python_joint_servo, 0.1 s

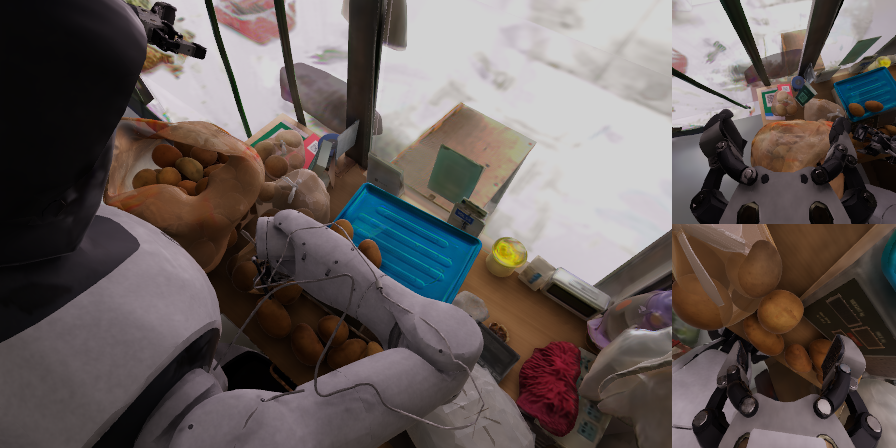R joints -10 -65 -11 -108 -7 45 67, 292 -15 106, 5 11 -99, 66 -75 -6, 107. L joints 65 -22 -106 -121 11 12 -74, 460 350 489, 79 -21 -57, -26 -97 1, 120. Camera 60 -326 958, 42 33 -85, 61 -79 0
right.servo_j([-0.167, -1.128, -0.195, -1.894, -0.128, 0.788, 1.166])
right.gripper.move(0.107)
left.servo_j([1.131, -0.385, -1.854, -2.108, 0.189, 0.211, -1.300])
left.gripper.move(0.120)

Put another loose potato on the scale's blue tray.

right.servo_j([-0.183, -1.142, -0.198, -1.882, -0.126, 0.799, 1.163])
right.gripper.move(0.108)
